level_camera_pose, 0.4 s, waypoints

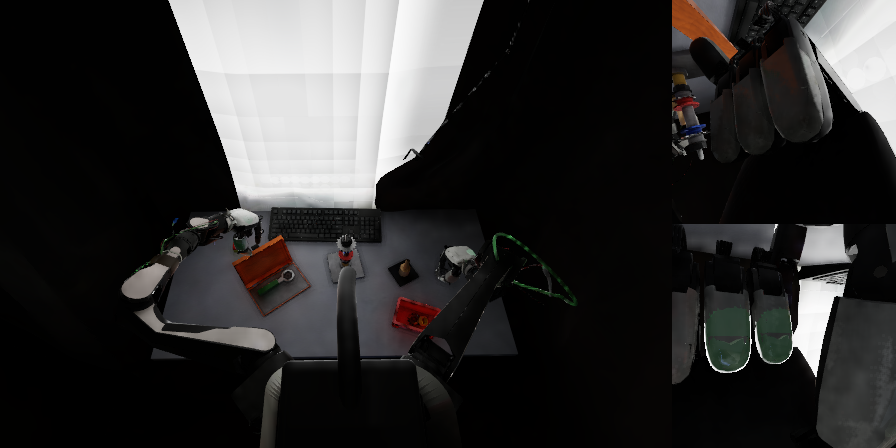R 398 1155 552, -67 74 4, -6 0 -100, 30, tips 37 97 76, 40 44 84, 18 74 8, 34 71 -5, 48 69 -18. L -283 1013 580, 52 77 -38, 37 20 91, 38, tips 29 -101 90, 32 -40 97, 16 -73 20, 28 -76 2, 48 -71 -4. Camera 1170, 0 83 55, 100 0 0
R599789388433574504494500400030t500500500i500500500m500500500r500500500l500500500 L429753395552577462537520591038t500500500i500500500m500500500r500500500l500500500

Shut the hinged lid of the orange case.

R599789388433574504494500400017t500501500 L426760404532570436577521561047t500499500i500501500
